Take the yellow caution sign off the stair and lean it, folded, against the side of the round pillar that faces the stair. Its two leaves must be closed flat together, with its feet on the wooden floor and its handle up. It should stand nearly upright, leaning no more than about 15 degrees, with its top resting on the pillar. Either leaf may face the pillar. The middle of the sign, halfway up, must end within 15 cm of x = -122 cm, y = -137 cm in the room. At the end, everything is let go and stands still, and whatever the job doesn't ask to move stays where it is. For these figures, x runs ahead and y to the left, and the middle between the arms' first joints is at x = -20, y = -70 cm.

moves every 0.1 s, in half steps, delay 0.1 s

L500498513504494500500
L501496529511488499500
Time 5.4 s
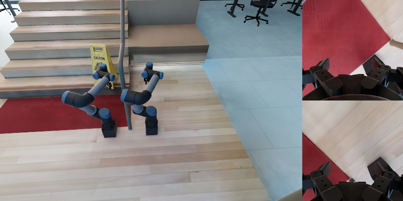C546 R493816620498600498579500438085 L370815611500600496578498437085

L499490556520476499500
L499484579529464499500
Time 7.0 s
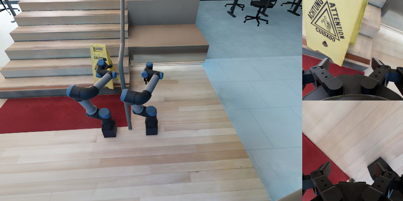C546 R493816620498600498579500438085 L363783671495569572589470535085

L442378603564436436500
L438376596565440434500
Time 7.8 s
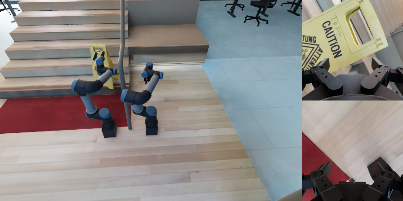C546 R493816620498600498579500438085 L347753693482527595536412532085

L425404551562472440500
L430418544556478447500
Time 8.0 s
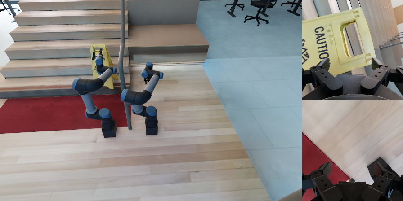C546 R493816620498600498579500438085 L343746697479516596521404521085

L443436533546484457500
L453452526535488467500
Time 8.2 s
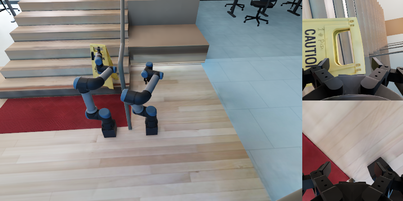C546 R493816620498600498579500438085 L339741699476507597510401510085

L467470519522492478500
L479484513513496487500
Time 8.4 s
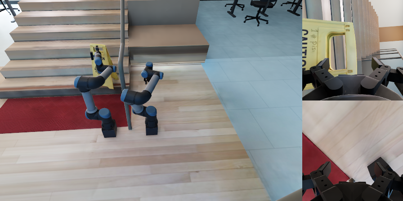C546 R493816620498600498579500438085 L336738700474502597503400503085

L488492508507498492500
L493498504
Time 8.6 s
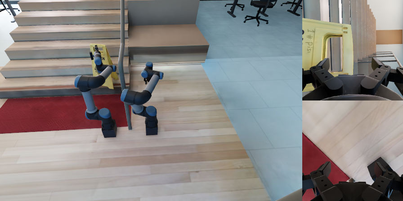C546 R493816620498600498579500438085 L335737701473500596501400501085

L496502502
L496502502
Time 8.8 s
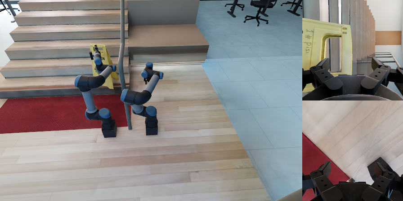C546 R493816620498600498579500438085 L335737701473500596500400500085

L498504501
hold
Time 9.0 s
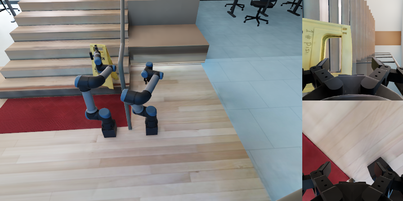C546 R493816620498600498579500438085 L335737701473500596500400500085

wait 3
L498504510
L496506520
L492508538
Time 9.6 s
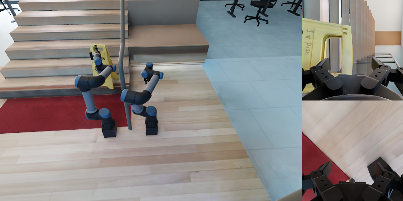C546 R493816620498600498579500438085 L334738702473500596500400500085

L488508553
L482508572501502502500
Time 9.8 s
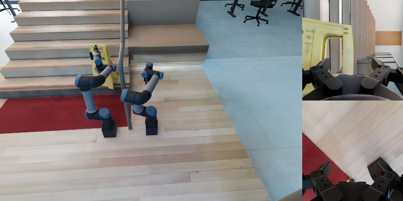C546 R493816620498600498579500438085 L334738704473500596500400500085

L479508587
L475506598501504502500
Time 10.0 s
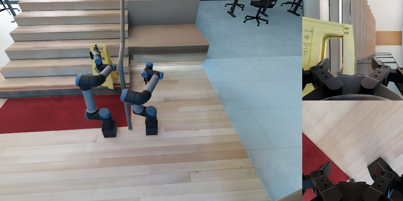C546 R493816620498600498579500438085 L333739707473500596500400500085

L473504603
L474502600
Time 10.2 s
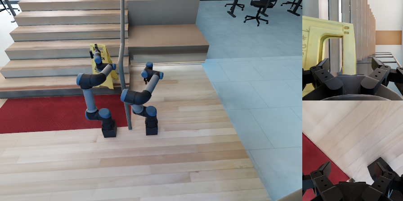C546 R493816620498600498579500438085 L331739715474500597500400500085

L475502598
L478502585
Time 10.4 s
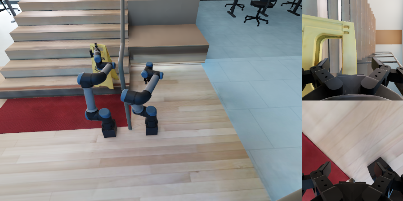C546 R493816620498600498579500438085 L330739719475500597500400500085

L480500575
L485500559
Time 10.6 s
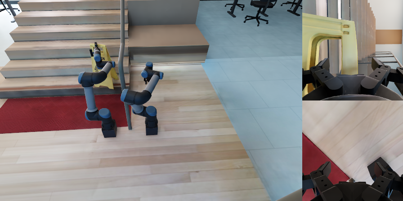C546 R493816620498600498579500438085 L329740725475500597500400500085

L488500544
L492500529498500501460
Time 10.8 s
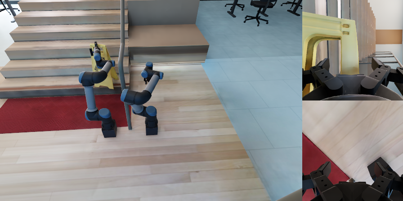C546 R493816620498600498579500438085 L328740729475500597500400500085

L496500518498500501460
L498500510498500501460
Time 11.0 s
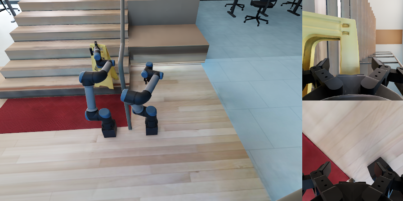C546 R493816620498600498579500438085 L327740731475500597500400500085

L498500505
L499500503500500500460
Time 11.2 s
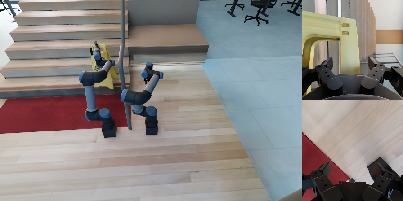C546 R493816620498600498579500438085 L327740731475500597500400500057

L499498503500500500460
L501498502500500500460
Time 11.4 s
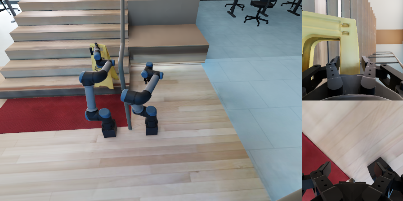C546 R493816620498600498579500438085 L327740731475500597500400500045

L500498500500500500460
L500498500500500500465
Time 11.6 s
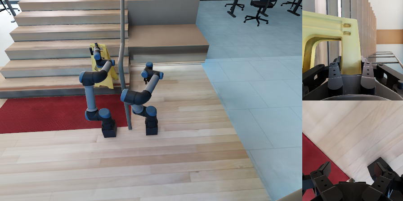C546 R493816620498600498579500438085 L327740731475500597500400500035

L500498500500500500465
L499498498500500500465
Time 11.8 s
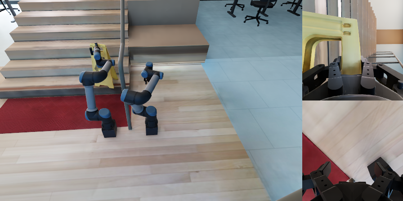C546 R493816620498600498579500438085 L327740731475500597500400501035

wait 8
R493496508500494504500 L502488499
R487494513502488508500 L504476498
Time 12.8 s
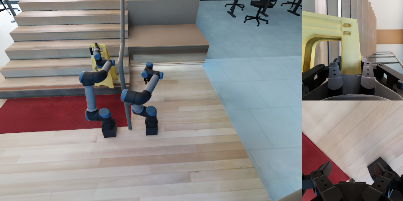C546 R493816620498600498579500438085 L327740731475501597500400501035

R474484529504478516500 L513458491500502500490
R465476542507468523500 L522440482502506499490
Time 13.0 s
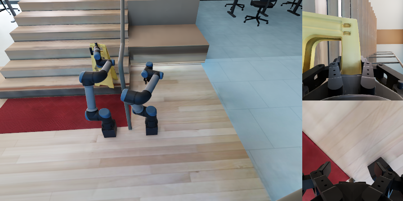C546 R492815621497600498580501440085 L327739731475501597500400501035

R452464560513456531500 L546434470502518499490
R441454574517446538500 L566434462502532499490
